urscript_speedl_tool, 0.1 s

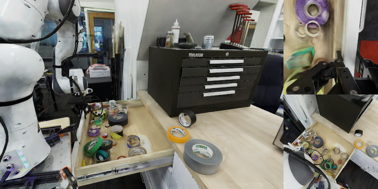R -408 510 852, 0 100 -1, -96 0 -27, 21. Camera 448, 1 36 93, 100 -2 0

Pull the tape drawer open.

speedl(in_tool([0.001, 0.030, 0.001, 0.00, 0.00, 0.00]), a=5)
rq_move(255)
